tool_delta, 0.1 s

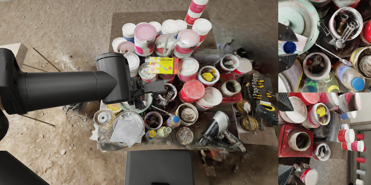R 544 525 160, -16 57 81, 98 -1 20, 108. L 21 635 179, 25 97 1, 8 -1 -100, 28. Camera 845, 1 94 35, 100 -1 0

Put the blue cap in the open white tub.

L519522511498497503489
